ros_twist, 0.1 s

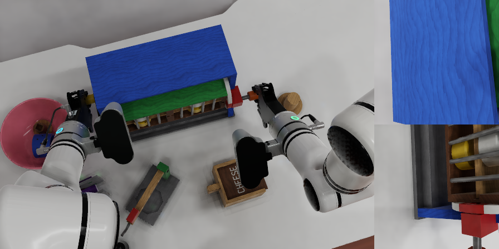R 445 -167 95, 71 -2 -71, 70 -3 71, 18. L 536 166 95, 69 -15 -71, -71 2 -70, 18. Camera 179 64 947, 28 -9 -96, -30 -95 0

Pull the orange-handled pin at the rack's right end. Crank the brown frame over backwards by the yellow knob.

right_twist: {linear: {x: 0.007, y: 0.025, z: 0.000}, angular: {x: 0.00, y: 0.00, z: 0.00}}
right_gripper: {position: 0.014}
left_twist: {linear: {x: 0.000, y: 0.000, z: 0.000}, angular: {x: 0.00, y: 0.00, z: 0.00}}
left_gripper: {position: 0.015}
